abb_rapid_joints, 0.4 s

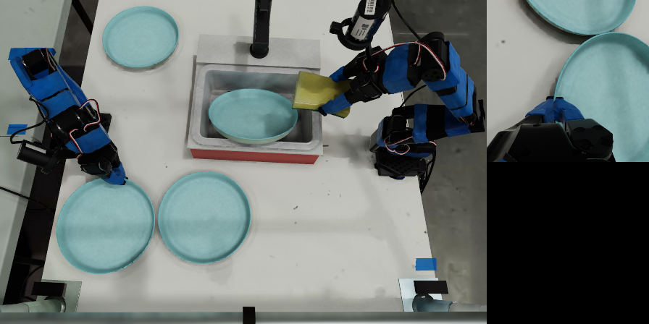R joints 13 -48 9 88 94, 22 -147 203, 11 65 -75, 99 -16 1, 43. L joints 52 -70 78 55 -36, -120 235 46, -36 -28 -89, -93 9 35, 2. Camera -279 -17 669, 34 1 -94, 7 -100 1
T_ROB_R: MoveAbsJ [13.4,-48.2,9.4,87.7,93.5], vmax, fine, tool0;
T_ROB_R: g_MoveTo 43.1;
T_ROB_L: MoveAbsJ [52.2,-69.7,78.0,54.9,-36.2], vmax, fine, tool0;
T_ROB_L: g_MoveTo 2.4;

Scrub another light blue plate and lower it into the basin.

T_ROB_R: g_MoveTo 40.9;
T_ROB_L: MoveAbsJ [33.5,-65.1,51.2,74.0,-40.3], vmax, fine, tool0;
T_ROB_L: g_MoveTo 0.0;
